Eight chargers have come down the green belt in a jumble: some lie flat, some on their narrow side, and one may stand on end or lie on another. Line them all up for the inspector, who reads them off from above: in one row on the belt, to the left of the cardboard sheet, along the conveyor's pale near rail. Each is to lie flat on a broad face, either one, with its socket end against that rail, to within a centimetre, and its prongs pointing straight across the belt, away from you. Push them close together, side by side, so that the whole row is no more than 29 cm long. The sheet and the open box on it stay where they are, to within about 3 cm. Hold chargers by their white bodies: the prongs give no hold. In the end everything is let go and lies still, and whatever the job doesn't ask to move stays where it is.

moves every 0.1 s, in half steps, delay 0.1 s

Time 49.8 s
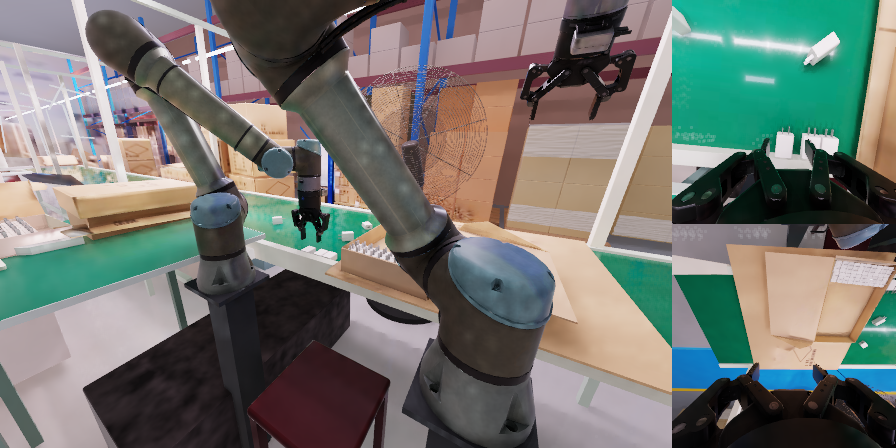C518 R613489392526588539416501555087 L477578456500600500591500458060

hold
hold
L504498500
L504498500
hold
hold
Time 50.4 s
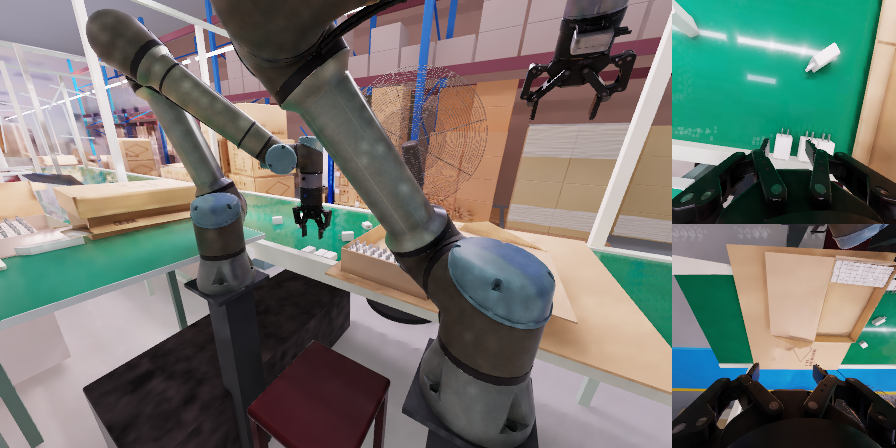C518 R613489392526588539416501555087 L477578456500600500591500458060

hold
L510496506500496500500
L536486521500490500500
L571472546500478500500
L605466575500468500500
L629468605500460500500
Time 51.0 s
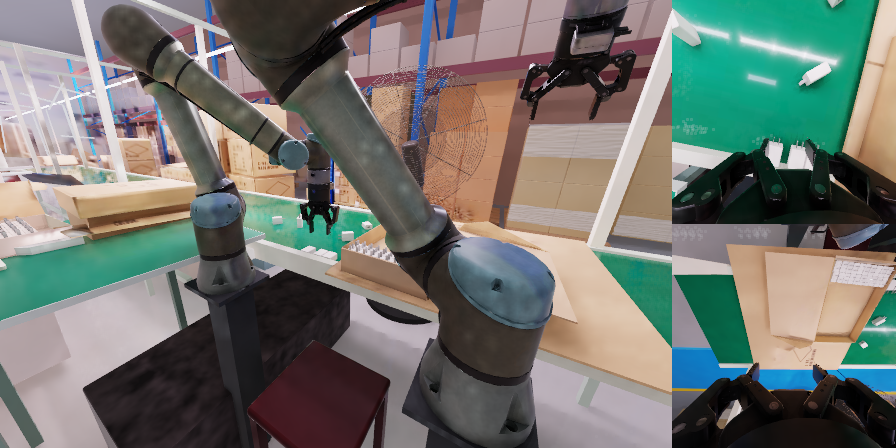C518 R613489392526588539416501555087 L488574463500600500595500469060

L643482629500456500500
L647500650500452500500
L639520664499450503500
L622540672499452503500
L599554664498456501500
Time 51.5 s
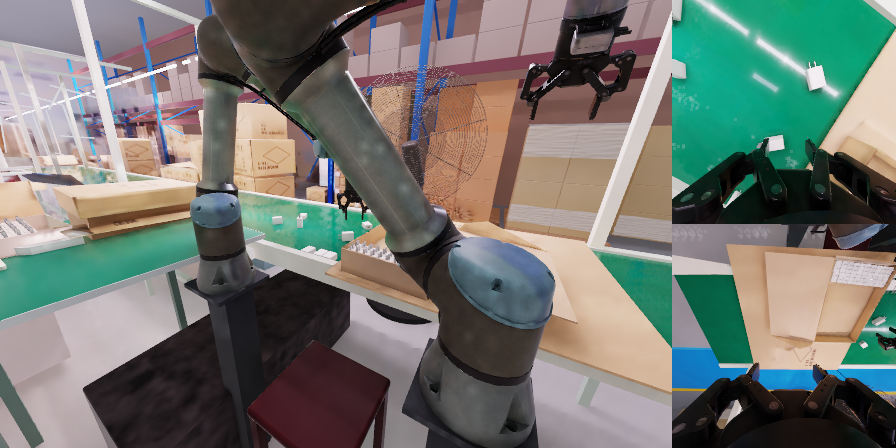C518 R613489392526588539416501555087 L521574497500600500600500506060

L575560646500462500500
L550554617500470500500
L528538574501482502500
L508518533500492500500
L500504507
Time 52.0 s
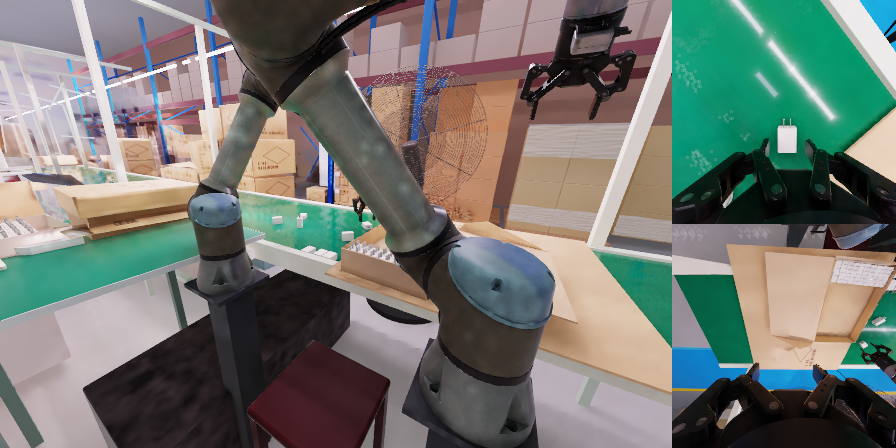C518 R613489392526588539416501555087 L533584521500600500596500527060

hold
hold
hold
L497512499
L499524498
L500534500
